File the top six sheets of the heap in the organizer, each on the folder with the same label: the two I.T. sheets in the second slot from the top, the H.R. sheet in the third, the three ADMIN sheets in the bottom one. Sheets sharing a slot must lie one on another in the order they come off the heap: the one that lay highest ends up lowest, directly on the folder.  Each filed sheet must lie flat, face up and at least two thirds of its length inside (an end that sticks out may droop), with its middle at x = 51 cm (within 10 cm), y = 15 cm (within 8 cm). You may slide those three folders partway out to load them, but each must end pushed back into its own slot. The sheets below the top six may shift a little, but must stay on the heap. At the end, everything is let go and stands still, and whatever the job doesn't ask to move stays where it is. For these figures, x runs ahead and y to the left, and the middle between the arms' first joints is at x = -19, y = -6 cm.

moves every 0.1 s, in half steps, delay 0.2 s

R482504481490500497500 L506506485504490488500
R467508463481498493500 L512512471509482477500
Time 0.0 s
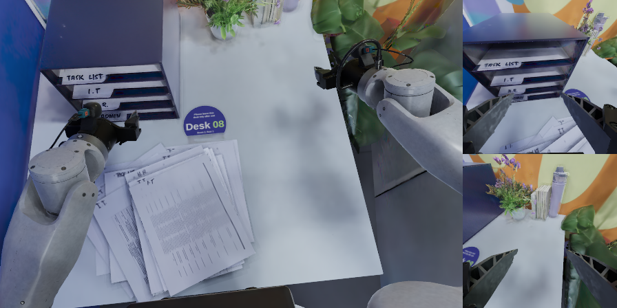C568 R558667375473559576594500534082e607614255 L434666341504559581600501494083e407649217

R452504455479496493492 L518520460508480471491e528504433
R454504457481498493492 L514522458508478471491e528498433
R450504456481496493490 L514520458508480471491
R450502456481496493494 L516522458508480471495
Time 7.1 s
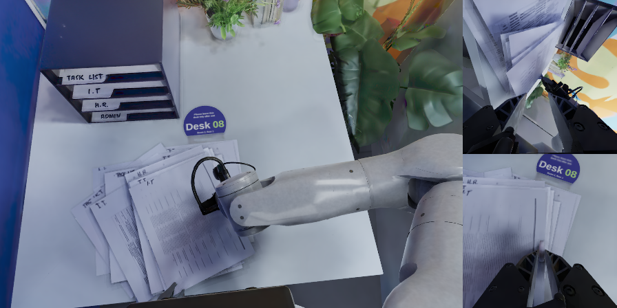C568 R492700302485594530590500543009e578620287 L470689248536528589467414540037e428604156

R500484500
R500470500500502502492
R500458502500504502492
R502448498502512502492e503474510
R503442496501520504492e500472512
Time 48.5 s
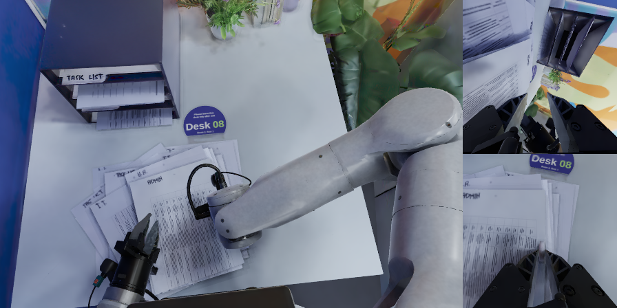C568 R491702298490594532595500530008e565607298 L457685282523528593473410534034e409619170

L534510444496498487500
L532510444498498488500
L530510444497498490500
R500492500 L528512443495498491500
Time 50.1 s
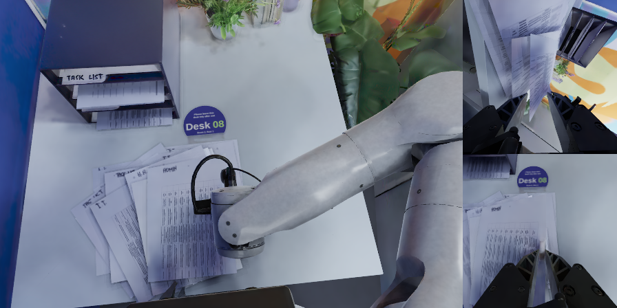C568 R495683294494594534600505505008e568597299 L470692249528528592464414537034e412612165

R502486498504506503492 L505500491
R503488494502506500492 L503500496
R503488490500508500492
R499486490499510504492e485472506
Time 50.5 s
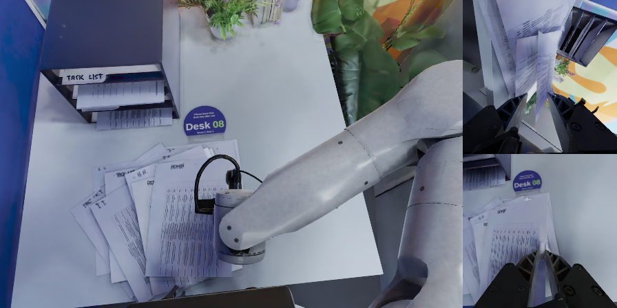C568 R496680292495594535600506496008e566593300 L470693247529528592464414537034e410613166

R499486490499510504492e483466506 Le484506512
R502490498 Le482508516
R500496498 L504498499
hold
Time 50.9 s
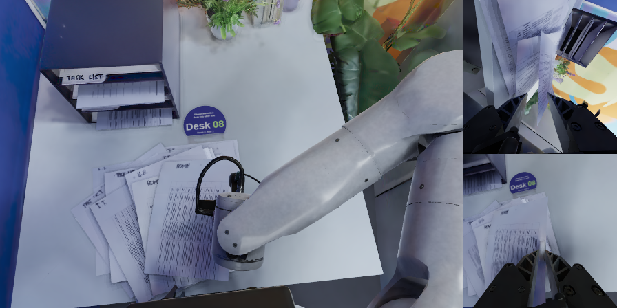C568 R496678291496594535599508490008e565589300 L470693247529528592464414537034e409613167

hold
hold
hold
hold
hold
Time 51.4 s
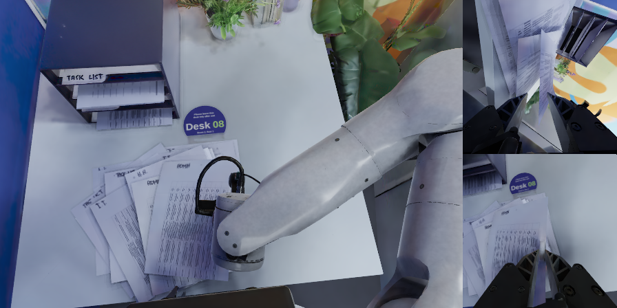C568 R496678291496594535599508490008e564589300 L470693247529528592464414538034e408613168

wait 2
L503502521501502504500
L506506543501504508500
L506504543503504505500
Re488482502 L505502535
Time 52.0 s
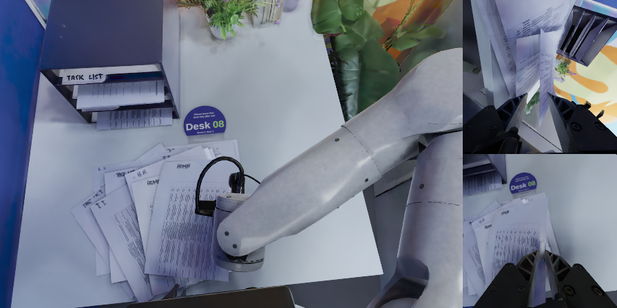C568 R496678291496594535599508490008e564588300 L471694251529530591467414539034e408615169

Re488478502 L505506523
R499498504 L504504515
L503502507498500500466
L502502502498500500466
